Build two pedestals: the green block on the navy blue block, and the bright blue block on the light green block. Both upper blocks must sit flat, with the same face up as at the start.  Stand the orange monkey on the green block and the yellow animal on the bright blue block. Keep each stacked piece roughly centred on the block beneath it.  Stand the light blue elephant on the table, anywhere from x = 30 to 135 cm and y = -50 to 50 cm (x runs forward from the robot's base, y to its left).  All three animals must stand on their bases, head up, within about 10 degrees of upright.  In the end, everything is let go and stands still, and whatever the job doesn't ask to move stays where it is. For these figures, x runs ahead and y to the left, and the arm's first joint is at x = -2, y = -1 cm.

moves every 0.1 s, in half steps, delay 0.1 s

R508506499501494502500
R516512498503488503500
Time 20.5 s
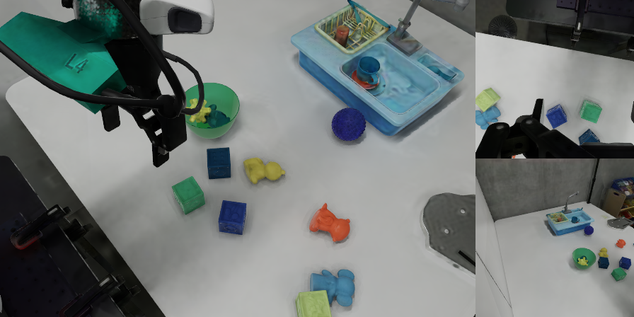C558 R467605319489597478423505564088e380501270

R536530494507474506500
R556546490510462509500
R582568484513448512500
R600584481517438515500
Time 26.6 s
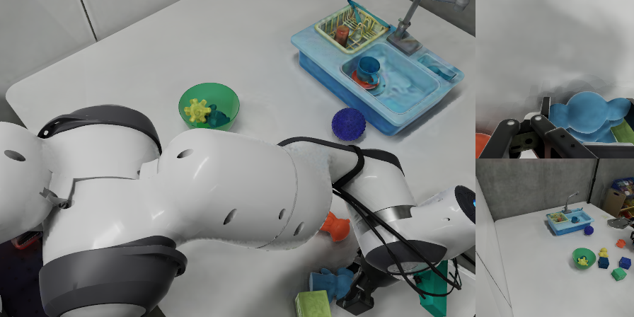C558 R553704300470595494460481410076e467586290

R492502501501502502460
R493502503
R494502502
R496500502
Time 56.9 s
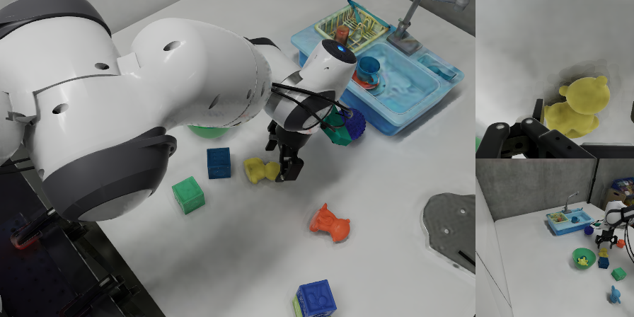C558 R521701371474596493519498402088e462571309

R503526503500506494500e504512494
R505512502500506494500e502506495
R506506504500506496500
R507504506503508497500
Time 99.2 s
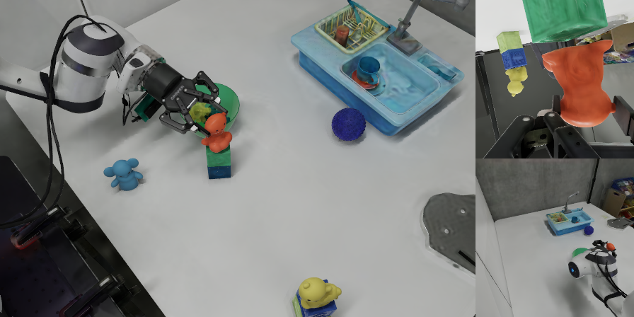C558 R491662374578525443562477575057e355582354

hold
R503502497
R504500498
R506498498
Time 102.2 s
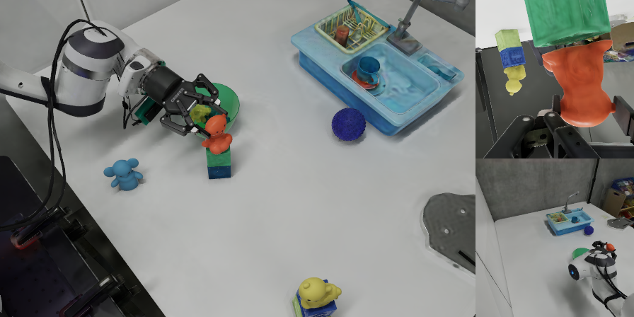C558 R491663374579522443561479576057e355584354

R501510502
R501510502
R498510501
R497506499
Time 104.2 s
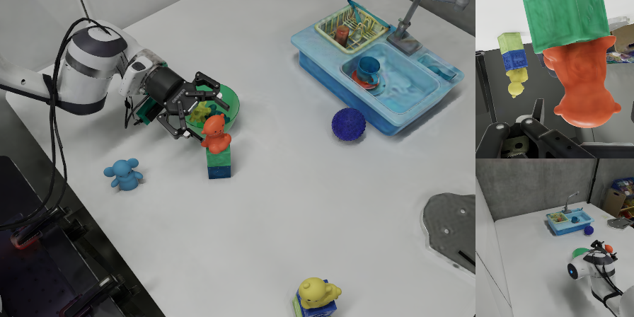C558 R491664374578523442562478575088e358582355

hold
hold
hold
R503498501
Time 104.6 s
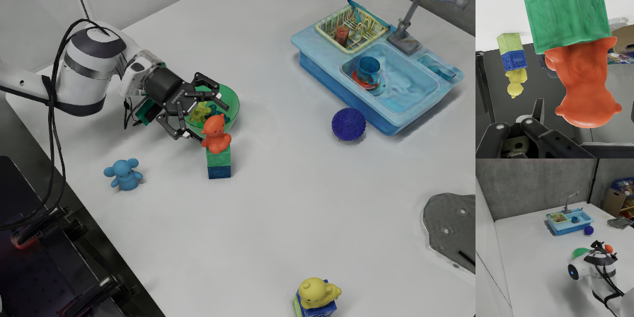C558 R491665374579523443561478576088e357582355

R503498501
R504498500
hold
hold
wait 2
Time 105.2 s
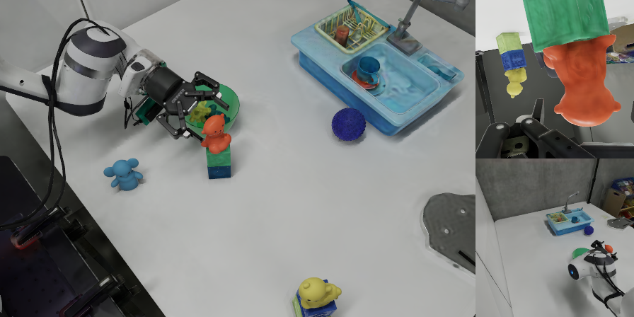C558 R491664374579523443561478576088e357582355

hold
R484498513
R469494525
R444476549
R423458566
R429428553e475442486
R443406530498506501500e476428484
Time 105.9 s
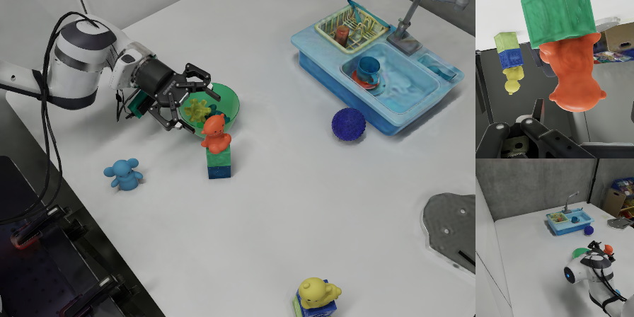C558 R485661380580522445559477577088e354580354

R463404511497506503500
R478412498498508505500
R484434492496506506500
R485452489494506507500
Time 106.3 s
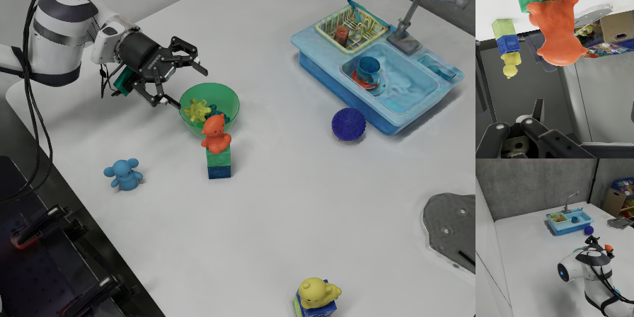C558 R481648385580522445560475576088e351573352

R485472489494504507500
R485484489493502505500
R485490491493502505500
R486492493494502502500
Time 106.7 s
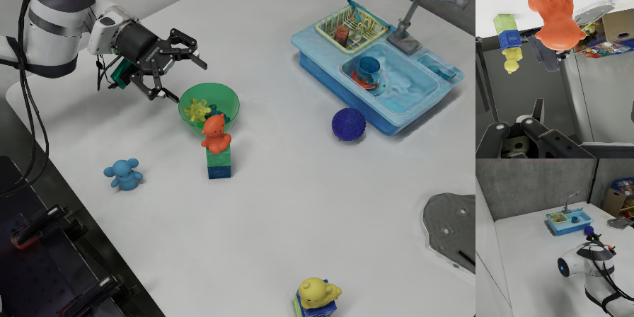C558 R480644384579523444561475576088e351569351

R487492495494502502500
R488492496495502504500
R490492497495502504500
R493494499
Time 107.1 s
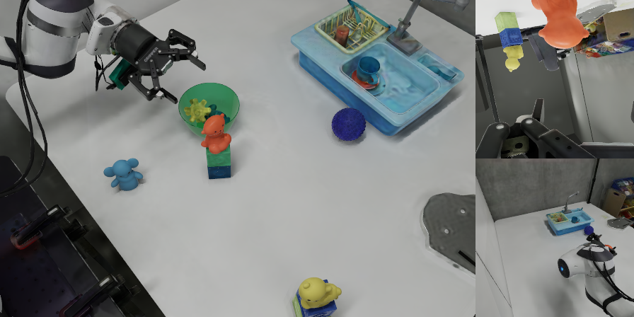C558 R480644383579523443561477576088e350569351

R495496498
hold
hold
hold
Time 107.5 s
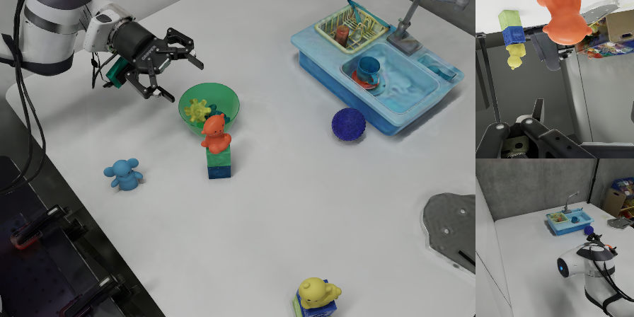C558 R479643383579523443562478576088e350567350

hold
hold
hold
hold
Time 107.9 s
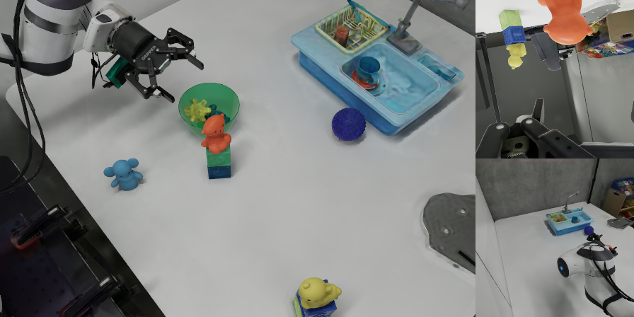C558 R479643383578523442562479576088e350567350

hold
hold
hold
hold
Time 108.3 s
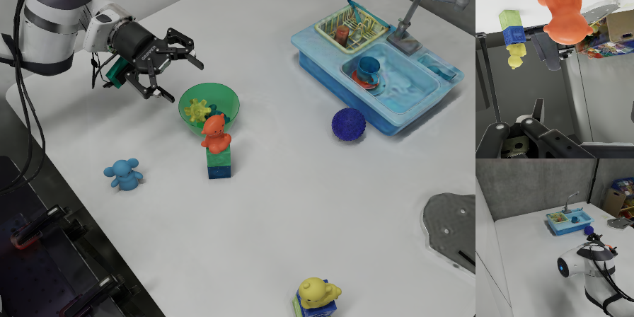C558 R479643383578523442562479576088e350567350

hold
hold
hold
hold
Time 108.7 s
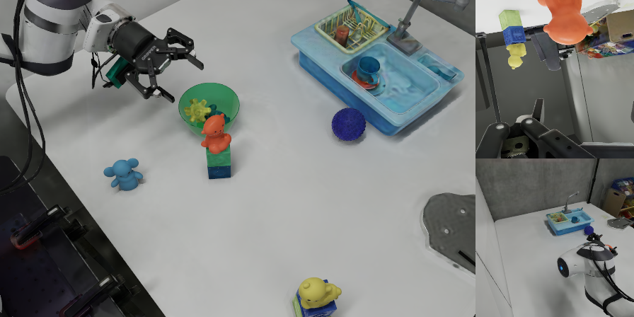C558 R479643383578523442562479576088e350567350

done
